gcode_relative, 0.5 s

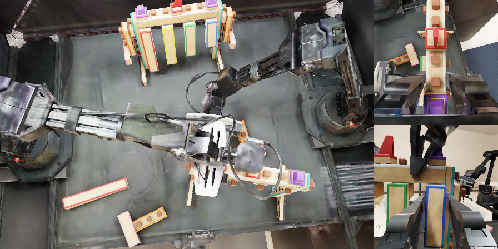R -118 -41 200, -93 25 26, 27 96 4, 31. L -164 -68 250, -13 -48 -87, -97 26 0, 31. Camera -273 25 910, 32 -2 -95, -11 -99 -1

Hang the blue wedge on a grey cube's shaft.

T1 G91 G1 X-8.1 Y-0.9 Z-0.1 A0.0 B-0.3 C0.8 S0.0
T2 G91 G1 X13.1 Y-2.9 Z-0.8 A0.0 B-0.1 C1.3 S0.0
